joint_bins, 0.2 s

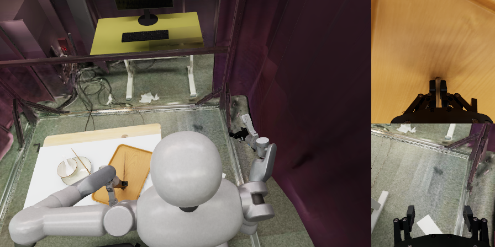R joints -2 9 25 -116 -27 53 61, 462 -329 162, 77 22 -60, 27 -96 -1, 69. L joints 64 96 -23 -116 61 -37 -32, 252 360 23, 8 -8 -99, 0 100 -8, 6. Camera -161 12 1260, 54 -4 -84, -11 -99 -2

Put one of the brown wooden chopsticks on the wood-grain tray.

128 128 128 128 128 128 128 255 131 131 128 129 128 132 130 0
